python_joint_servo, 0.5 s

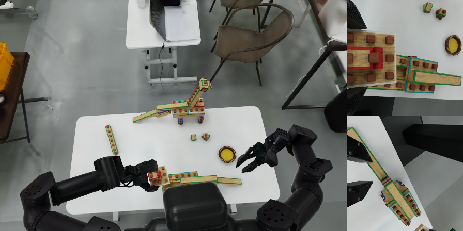R joints -53 -52 79 -39 -13 -87 71, 311 -299 230, -29 62 -73, 57 72 39, 33. L joints -70 67 -106 -126 46 35 -12, 301 123 193, 9 -49 -87, -98 -19 1, 95. Camera 7 38 1464, 45 -2 -89, -7 -100 -1
right.servo_j([-0.917, -0.903, 1.374, -0.675, -0.232, -1.511, 1.234])
right.gripper.move(0.033)
left.servo_j([-1.230, 1.163, -1.849, -2.205, 0.797, 0.609, -0.218])
left.gripper.move(0.095)

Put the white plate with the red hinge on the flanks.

left.servo_j([-1.210, 1.019, -1.845, -2.175, 0.705, 0.626, -0.289])
left.gripper.move(0.054)
